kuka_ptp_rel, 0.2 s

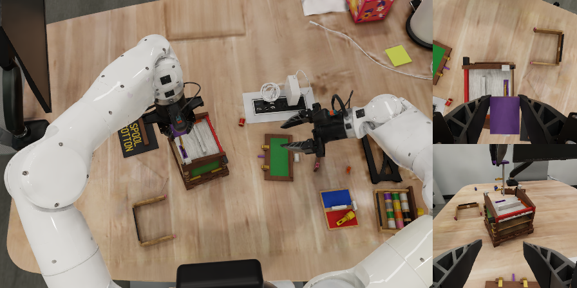R joints -148 38 112 -78 91 -26 64, 443 -207 224, 8 88 -47, 99 -11 -3, 52. L joints 146 75 -136 -70 -45 -38 -78, 455 75 270, -17 -6 -98, -30 95 -1, 34. Camera 16 -1 1169, 40 -2 -91, -7 -100 -1

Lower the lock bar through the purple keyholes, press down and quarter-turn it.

R: PTP_REL {A1 4.68, A2 1.34, A3 -5.34, A4 0.60, A5 -5.86, A6 5.06, A7 -2.93}
R: GRIP(52.3)
L: PTP_REL {A1 -1.62, A2 1.99, A3 4.82, A4 -0.68, A5 -1.70, A6 -1.45, A7 3.82}
L: GRIP(0.0)
